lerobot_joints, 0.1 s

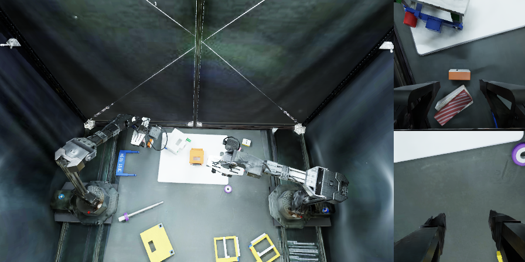R joints -19 -4 8 1 74 86, 108 -104 216, 5 17 -98, -23 -96 -17, 32. L joints 63 13 20 -17 54 88, 320 250 57, -7 -24 -97, -96 29 0, 62. Camera -177 10 1254, 42 -2 -91, 2 -100 3
{"right_j1.pos": -19.1, "right_j2.pos": -4.0, "right_j3.pos": 8.4, "right_j4.pos": 1.4, "right_j5.pos": 74.4, "right_j6.pos": 85.8, "right_grip.pos": 51, "left_j1.pos": 62.6, "left_j2.pos": 12.7, "left_j3.pos": 19.9, "left_j4.pos": -17.0, "left_j5.pos": 54.3, "left_j6.pos": 87.7, "left_grip.pos": 99}

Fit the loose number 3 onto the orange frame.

{"right_j1.pos": -19.4, "right_j2.pos": -3.9, "right_j3.pos": 8.1, "right_j4.pos": 1.5, "right_j5.pos": 74.4, "right_j6.pos": 85.7, "right_grip.pos": 51, "left_j1.pos": 62.3, "left_j2.pos": 15.1, "left_j3.pos": 19.7, "left_j4.pos": -18.0, "left_j5.pos": 53.0, "left_j6.pos": 90.3, "left_grip.pos": 100}
